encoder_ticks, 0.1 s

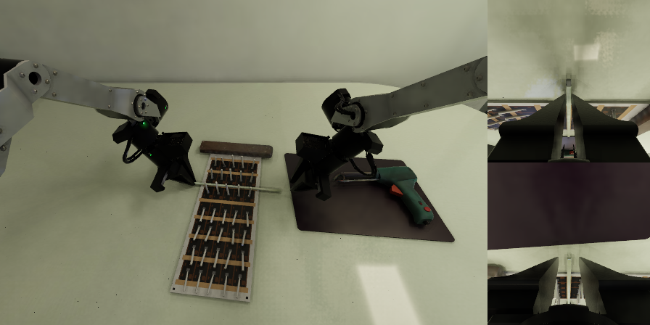R joints 12 120 75 -34 -29 -69, 380 -122 36, 5 50 -87, -100 10 0, 24. L joints -10 132 91 -46 30 84, 405 128 15, -5 -50 -86, 99 -10 0, 5. Camera 30 1 476, 69 -1 -72, 0 -100 1
2189,3414,2902,1665,1720,1264,24,1936,3547,3078,1522,2390,3009,5

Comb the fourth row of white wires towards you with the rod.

2189,3414,2902,1665,1720,1264,25,1939,3546,3077,1523,2390,3012,0
